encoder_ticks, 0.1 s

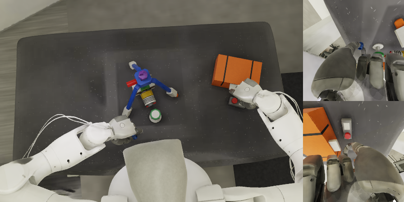R joints 18 -80 58 98 -132 5 24, 415 -365 87, 10 -3 -99, -90 -42 -8, 0, tips -41 -94 187, -39 -97 187, -23 -77 97, -4 -81 91, 15 -88 82. L joints 76 -63 -15 118 -121 4 9, 298 77 79, -7 -21 -98, 62 -78 12, 12, tips -40 87 193, -40 107 193, -21 75 100, -1 76 94, 18 83 84. Camera 75 26 1538, 24 -2 -97, -10 -100 0
2253,1135,2706,3160,545,2110,2321,0,-41,-94,187,-39,-97,187,-23,-77,97,-4,-81,91,15,-88,82,2918,1334,1872,3386,675,2098,2148,12,-40,87,193,-40,107,193,-21,75,100,-1,76,94,18,83,84

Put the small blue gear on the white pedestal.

2253,1135,2706,3160,545,2110,2321,0,-41,-93,187,-39,-96,186,-23,-77,97,-4,-81,91,15,-88,82,2917,1355,1880,3377,692,2102,2136,6,-40,86,193,-40,108,193,-21,75,100,-1,76,94,18,83,84
